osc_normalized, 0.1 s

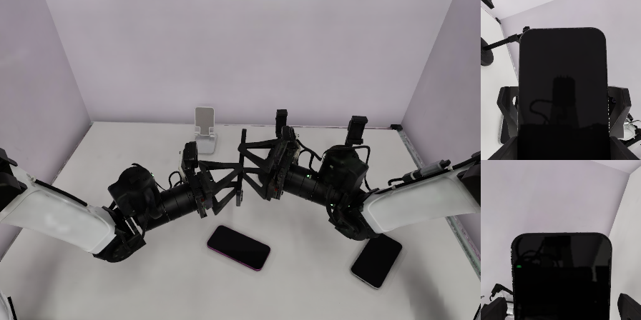R 304 0 250, 37 92 10, 31 -2 -95, 93. L 269 19 238, 42 -90 12, -31 -2 95, 72. Camera -170 4 676, 75 1 -67, 2 -100 1

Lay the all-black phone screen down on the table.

[0.001, 0.002, 0.015, 0.005, -0.009, -0.006, -1.00, 0.000, 0.000, 0.000, 0.000, 0.000, 0.000, -0.06]
